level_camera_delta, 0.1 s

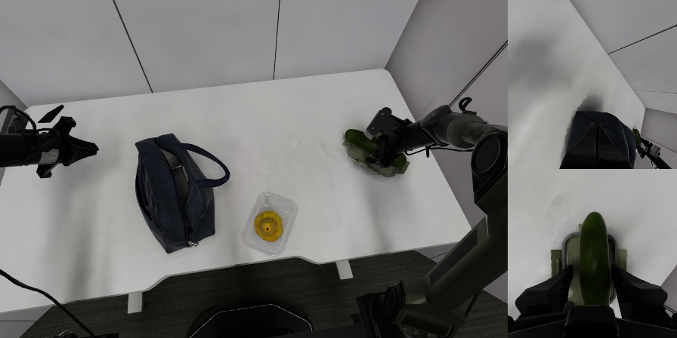R 336 653 416, -17 93 34, 58 -18 79, 62. L -356 518 334, 43 75 50, 60 -66 46, 0. Camera 688, 0 88 48, 100 0 0

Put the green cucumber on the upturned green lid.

R503487494500500500501 L500500500
